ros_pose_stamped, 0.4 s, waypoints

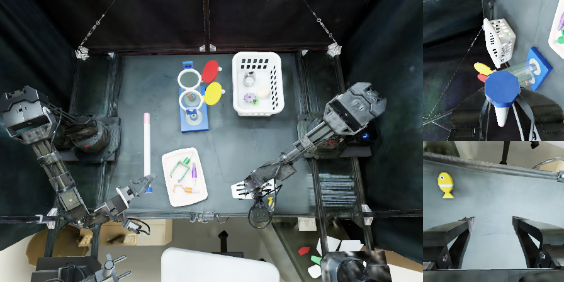R -234 -151 65, -12 0 -99, -13 99 2, 53. L -197 176 239, 53 -79 -30, 2 36 -93, 14. Camera -320 -10 1021, 29 0 -96, -1 -100 0
right_pose: {position: {x: -0.2342, y: -0.1512, z: 0.0649}, orientation: {x: 0.064, y: -0.996, z: -0.004, w: 0.062}}
right_gripper: {position: 0.0528}
left_pose: {position: {x: -0.1973, y: 0.1755, z: 0.2390}, orientation: {x: -0.150, y: 0.791, z: -0.544, w: 0.234}}
left_gripper: {position: 0.0139}

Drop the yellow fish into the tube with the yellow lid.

right_pose: {position: {x: -0.2690, y: -0.2447, z: 0.0593}, orientation: {x: 0.076, y: -0.993, z: -0.001, w: 0.085}}
right_gripper: {position: 0.0543}
left_pose: {position: {x: -0.1973, y: 0.1756, z: 0.2387}, orientation: {x: -0.151, y: 0.791, z: -0.544, w: 0.235}}
left_gripper: {position: 0.0000}
